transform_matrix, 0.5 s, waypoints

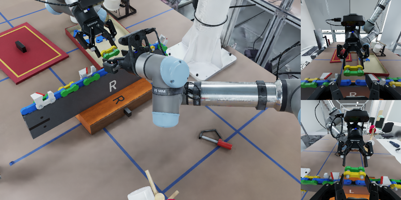R 498 -41 256, 0 82 -58, 100 0 0, 64. L 500 1 259, 0 -90 -44, -100 0 0, 74. Camera 936 621 904, -47 -46 -75, -75 66 7
right matrix: 0.001 1.000 -0.001 0.498 0.576 0.000 0.817 -0.041 0.817 -0.001 -0.576 0.256; gripper: 0.064
left matrix: -0.003 -1.000 -0.001 0.500 -0.442 0.002 -0.897 0.001 0.897 -0.002 -0.442 0.259; gripper: 0.074

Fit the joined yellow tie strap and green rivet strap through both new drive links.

right matrix: 0.000 1.000 -0.001 0.498 0.575 0.001 0.818 -0.041 0.818 0.000 -0.575 0.256; gripper: 0.023
left matrix: -0.003 -1.000 -0.002 0.499 -0.441 0.003 -0.898 -0.010 0.898 -0.002 -0.441 0.255
